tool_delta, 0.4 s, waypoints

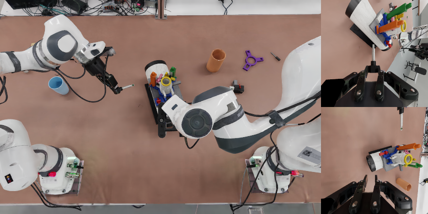R 82 760 237, 0 94 33, -1 -33 94, 26. L -207 782 378, 49 78 -39, 64 -62 -45, 32. Camera 1038, 0 94 35, 100 0 0

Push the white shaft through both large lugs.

R500500500501501501499 L511533543488506523468
